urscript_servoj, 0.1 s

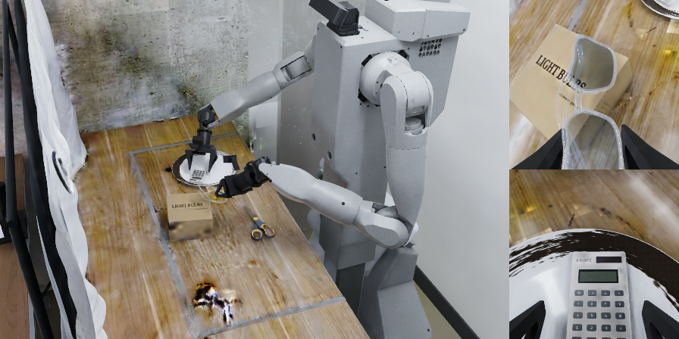R joints 18 -54 3 86 -19 1 56, 436 -437 37, 36 66 -65, 87 -49 0, 76. L joints -1 13 -37 -115 -37 46 42, 446 -102 153, 50 -54 -67, -86 -40 -32, 44. Camera 899 1429 1337, -29 -77 -56, -94 35 0
servoj([0.3114, -0.9457, 0.0438, 1.4980, -0.3295, 0.0174, 0.9719]) # right
rq_move(40) # right
servoj([-0.0256, 0.2183, -0.6404, -2.0076, -0.6468, 0.7984, 0.7358]) # left
rq_move(131) # left

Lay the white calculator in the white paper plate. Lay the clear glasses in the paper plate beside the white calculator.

servoj([0.2713, -0.9232, 0.0763, 1.4804, -0.3108, 0.0056, 0.9616]) # right
rq_move(50) # right
rq_move(145) # left
